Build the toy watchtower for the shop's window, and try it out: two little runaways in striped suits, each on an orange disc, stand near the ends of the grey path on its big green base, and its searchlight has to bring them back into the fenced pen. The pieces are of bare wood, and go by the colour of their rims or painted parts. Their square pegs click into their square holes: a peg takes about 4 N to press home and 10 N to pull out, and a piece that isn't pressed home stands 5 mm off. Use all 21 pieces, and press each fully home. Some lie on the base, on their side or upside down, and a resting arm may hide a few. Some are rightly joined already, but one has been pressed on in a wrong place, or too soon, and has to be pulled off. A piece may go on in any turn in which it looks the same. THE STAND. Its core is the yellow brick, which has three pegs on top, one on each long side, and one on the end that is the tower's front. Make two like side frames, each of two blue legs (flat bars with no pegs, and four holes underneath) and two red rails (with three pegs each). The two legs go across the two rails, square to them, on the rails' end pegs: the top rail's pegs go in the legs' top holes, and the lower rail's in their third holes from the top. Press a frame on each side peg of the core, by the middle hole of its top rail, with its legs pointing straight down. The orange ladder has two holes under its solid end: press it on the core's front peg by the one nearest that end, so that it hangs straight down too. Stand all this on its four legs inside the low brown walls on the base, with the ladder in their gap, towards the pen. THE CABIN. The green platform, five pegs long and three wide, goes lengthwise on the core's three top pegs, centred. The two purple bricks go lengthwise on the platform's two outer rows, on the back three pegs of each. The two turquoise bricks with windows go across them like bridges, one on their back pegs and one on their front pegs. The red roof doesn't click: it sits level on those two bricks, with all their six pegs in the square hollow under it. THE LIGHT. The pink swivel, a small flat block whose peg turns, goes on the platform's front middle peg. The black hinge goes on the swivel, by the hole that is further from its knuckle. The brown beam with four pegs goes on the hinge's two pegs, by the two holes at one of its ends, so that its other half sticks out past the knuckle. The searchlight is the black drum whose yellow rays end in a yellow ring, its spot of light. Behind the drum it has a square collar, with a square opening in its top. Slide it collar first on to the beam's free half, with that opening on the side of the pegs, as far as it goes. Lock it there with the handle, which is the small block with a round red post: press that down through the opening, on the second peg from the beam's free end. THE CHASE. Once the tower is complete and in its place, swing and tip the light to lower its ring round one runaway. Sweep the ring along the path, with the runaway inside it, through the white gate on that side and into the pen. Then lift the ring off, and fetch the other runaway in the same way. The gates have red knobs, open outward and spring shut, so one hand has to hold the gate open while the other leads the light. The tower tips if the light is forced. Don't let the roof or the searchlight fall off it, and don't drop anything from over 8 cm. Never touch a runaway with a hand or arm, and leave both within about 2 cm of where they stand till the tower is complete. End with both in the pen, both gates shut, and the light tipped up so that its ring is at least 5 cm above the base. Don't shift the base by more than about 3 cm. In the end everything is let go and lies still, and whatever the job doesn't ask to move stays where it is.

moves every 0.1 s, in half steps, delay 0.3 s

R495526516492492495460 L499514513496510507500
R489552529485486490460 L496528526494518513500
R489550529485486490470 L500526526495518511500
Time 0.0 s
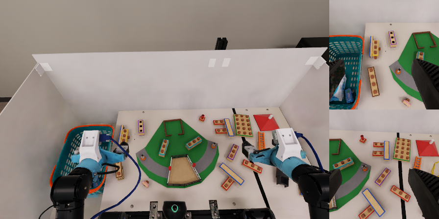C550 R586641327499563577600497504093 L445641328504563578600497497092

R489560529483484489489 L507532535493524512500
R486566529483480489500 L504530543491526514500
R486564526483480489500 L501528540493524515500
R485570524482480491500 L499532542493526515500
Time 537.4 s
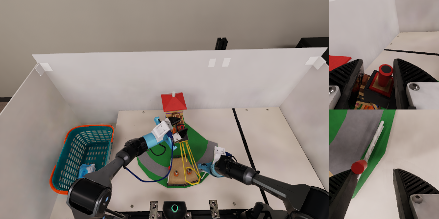C550 R556712324506597524597500475049 L519663363585515551547524415039

R494454480 L512418465
R495464485 L485430486503496499500
R495478492 L458458511502488501500
R495492497 L462488516501490503500
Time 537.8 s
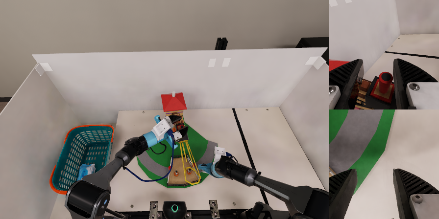C550 R556710323506597525597500476050 L520657363584514552548524416039

R494494499 L451496529498486503500
R493494500 L445492531501484503500
R494494501 L440488535502482501500
R494496501 L444486533502484501500
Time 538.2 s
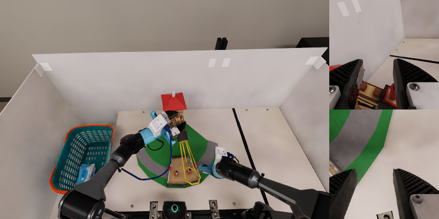C550 R556707321507597525597499477050 L515650364582513556552524418039

L452488527502486501500
L470490514502492501500
L478494509501494503500
L480494509501494503500
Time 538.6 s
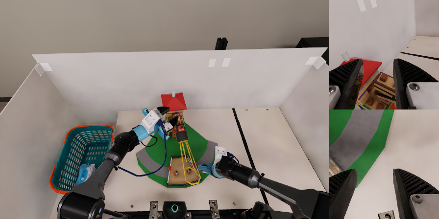C550 R555706322506597525597500476050 L506649371576513564560524423039

L479494508501494503500
L480494509502494501500
L481494507
L484494507502496501500
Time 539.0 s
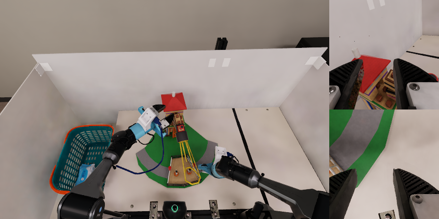C550 R555706322506597525597500476050 L502648373573513567563523426039

L485494505501496503500
L488496504
L492498502
L496498500
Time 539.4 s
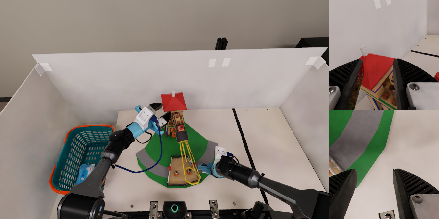C550 R555706322506597525597500476050 L498648375571513569565524428039

hold
L500500496
hold
hold
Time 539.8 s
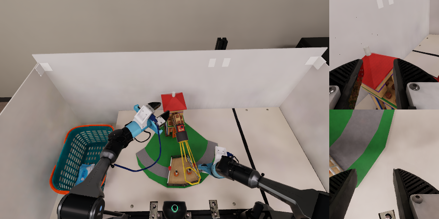C550 R555706322506597525597500476050 L497647376571513570566524429039

hold
hold
hold
hold
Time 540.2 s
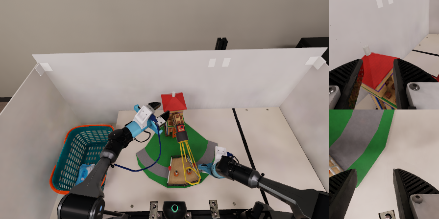C550 R555706322506597525597500476050 L497647376571514569566524428039

hold
hold
hold
hold
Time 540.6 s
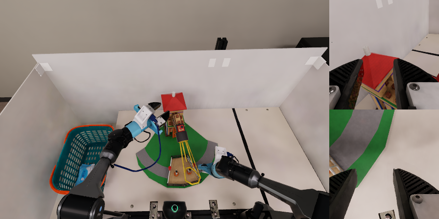C550 R555706322506597525597500476050 L497647376571513569565524428039

R521494508500510500500
R539490517500520500500
R547488523500524500500
R534490517500518500500
R529490514500514500500
R526490512500514500500
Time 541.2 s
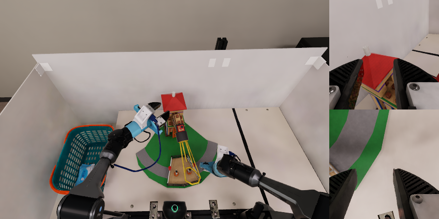C550 R558705323508597525595500470050 L497647376571513569565525428039

R527490510500514500500
R524490510500512500500
R521492508500510500500
R519492507502508501500
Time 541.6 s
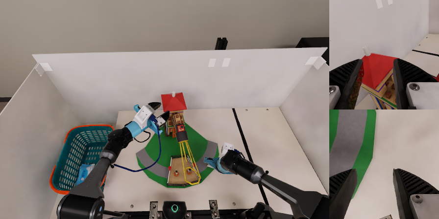C550 R563704326510597523592500460050 L497647376571513569565525428039

R519494507502508501500
R519494507500508500500
R516496505
R510496504
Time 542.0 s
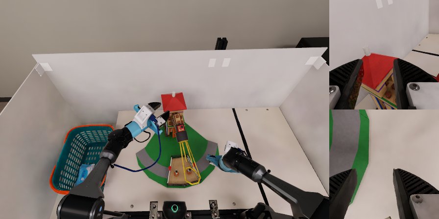C550 R566703327511597523590500456050 L497647376571513569565525428039

R504498500
hold
hold
hold
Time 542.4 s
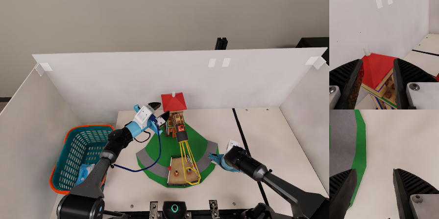C550 R567702328512597523588500453050 L497647376571513569565524428039

hold
hold
hold
hold
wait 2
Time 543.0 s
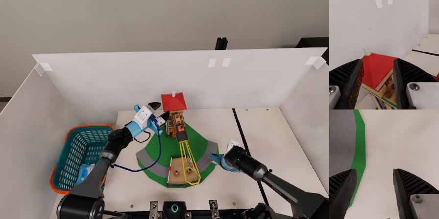C550 R568702328512597523588500453050 L497647376571513569565524428039

hold
hold
hold
hold
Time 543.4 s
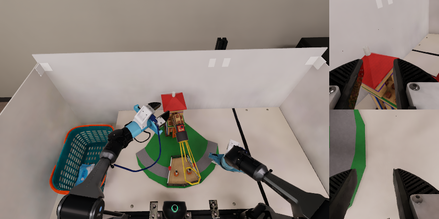C550 R568702328512597523588500453050 L497647376571513569565524428039

done
